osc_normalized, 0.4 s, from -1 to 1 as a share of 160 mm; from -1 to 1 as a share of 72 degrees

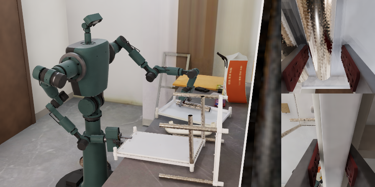R 297 -89 8, 99 15 8, 8 0 -100, 21. L 476 488 45, -33 7 -94, -20 -98 0, 35. Camera 942 -1676 929, -32 88 -34, 94 34 0

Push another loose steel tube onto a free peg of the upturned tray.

[0.000, 0.000, 0.000, 0.000, 0.000, 0.000, 1.00, -0.002, 0.003, -0.011, 0.002, 0.002, -0.001, 1.00]
